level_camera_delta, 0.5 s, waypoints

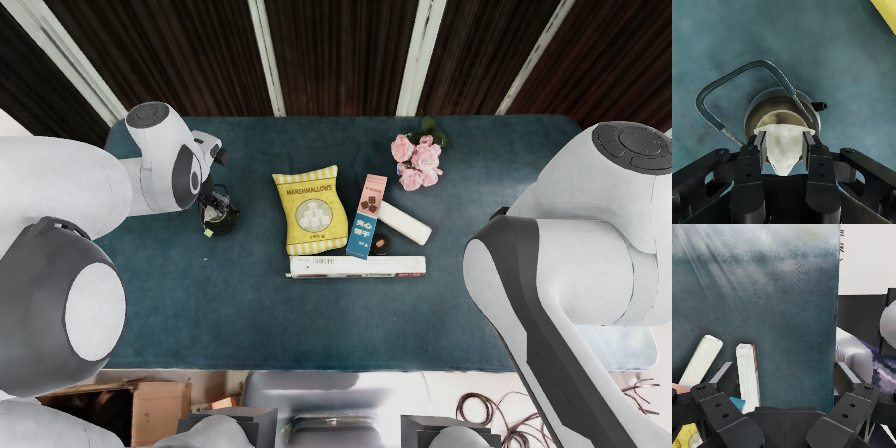R 253 584 177, 1 100 -3, -4 -3 -100, 85. L -311 787 403, 0 100 0, 91 0 -41, 31. Camera 872, -1 91 41, 100 1 0

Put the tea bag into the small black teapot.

L499508501501500500522
